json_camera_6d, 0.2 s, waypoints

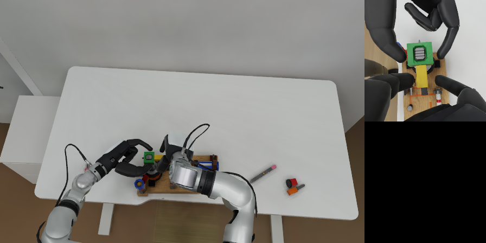R -67 114 1059, -44 38 81, 8 -88 46, 29, tips -11 90 191, -12 135 195, -17 98 120, -37 101 116, -58 103 121. L -112 119 1064, 96 11 24, -2 -87 49, 49, tips -6 71 201, -4 136 206, 5 92 124, 26 97 121, 46 101 126. Camera 1193, 0 -45 -89
{"right": {"position": [-0.067, 0.114, 1.059], "rotation": [-0.894, -0.269, -0.359, 0.082, -0.884, 0.460], "gripper": 0.029, "thumb": [-0.011, 0.090, 0.191], "index": [-0.012, 0.135, 0.195], "middle": [-0.017, 0.098, 0.120], "ring": [-0.037, 0.101, 0.116], "little": [-0.058, 0.103, 0.121]}, "left": {"position": [-0.112, 0.119, 1.064], "rotation": [-0.265, 0.479, 0.837, -0.020, -0.871, 0.492], "gripper": 0.049, "thumb": [-0.006, 0.071, 0.201], "index": [-0.004, 0.136, 0.206], "middle": [0.005, 0.092, 0.124], "ring": [0.026, 0.097, 0.121], "little": [0.046, 0.101, 0.126]}}

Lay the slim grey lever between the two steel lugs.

{"right": {"position": [-0.046, 0.103, 1.031], "rotation": [-0.911, -0.212, -0.353, 0.036, -0.895, 0.445], "gripper": 0.035, "thumb": [-0.011, 0.090, 0.191], "index": [-0.012, 0.135, 0.195], "middle": [-0.017, 0.098, 0.120], "ring": [-0.037, 0.101, 0.116], "little": [-0.058, 0.103, 0.121]}, "left": {"position": [-0.111, 0.119, 1.064], "rotation": [-0.265, 0.480, 0.836, -0.020, -0.870, 0.493], "gripper": 0.057, "thumb": [-0.006, 0.072, 0.201], "index": [-0.004, 0.135, 0.206], "middle": [0.005, 0.092, 0.124], "ring": [0.026, 0.097, 0.121], "little": [0.046, 0.101, 0.126]}}
